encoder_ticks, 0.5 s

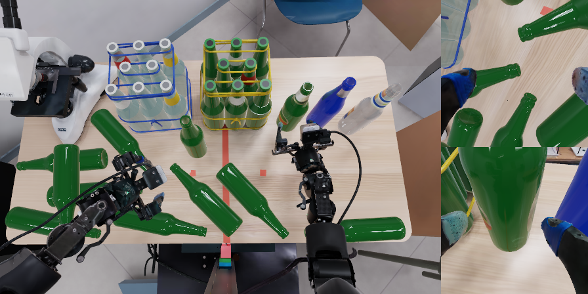R joints 15 14 -1 47 7 14 10, 416 -202 97, 93 13 -36, 14 -99 0, 77. L joints -13 -70 45 108 -31 -19 32, 261 188 146, 42 -30 -86, -86 -44 -27, 91. Camera 155 -4 873, 25 2 -97, -1 -100 -2
2214,2202,2037,2582,2127,2205,2160,77,1905,1255,2555,3278,1690,1832,2411,91

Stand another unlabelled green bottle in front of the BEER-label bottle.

2119,2306,2076,2614,2161,2318,2247,77,1953,1164,2572,3238,1848,1823,2208,93
